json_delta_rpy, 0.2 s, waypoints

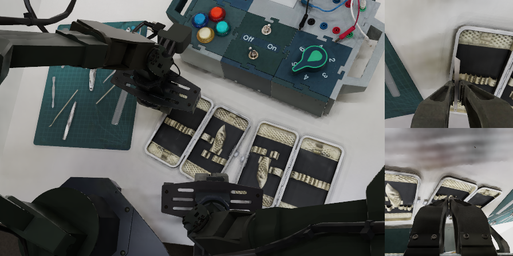R 101 96 52, 45 18 -87, -1 98 19, 0. L 236 189 52, -4 8 -100, -36 -93 -6, 4. Camera -4 -1 712, 28 19 -94, 5 -98 -18

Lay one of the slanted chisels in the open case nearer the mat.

{"right": {"position": {"x": -1.2, "y": -1.9, "z": -5.3}, "rotation": {"roll": -0.7, "pitch": -0.4, "yaw": 0.8}}, "left": {"position": {"x": 3.3, "y": -8.6, "z": -3.3}, "rotation": {"roll": 0.0, "pitch": 0.5, "yaw": -3.2}, "grip": 0.00}}
